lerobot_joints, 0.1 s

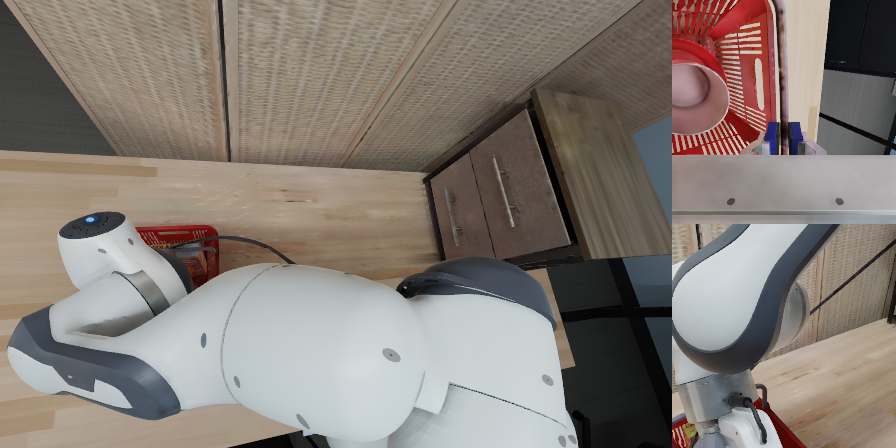R joints 18 8 45 -136 29 122 -2, 116 427 190, -56 -2 -83, -83 -2 56, 8. Camera 150 251 868, 28 -31 -91, -9 -95 30
{"j1.pos": 18.2, "j2.pos": 8.1, "j3.pos": 45.5, "j4.pos": -136.5, "j5.pos": 29.4, "j6.pos": 121.7, "j7.pos": -2.2, "grip.pos": 11}

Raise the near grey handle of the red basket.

{"j1.pos": 17.8, "j2.pos": 9.4, "j3.pos": 45.2, "j4.pos": -135.4, "j5.pos": 29.3, "j6.pos": 120.3, "j7.pos": -2.9, "grip.pos": 35}
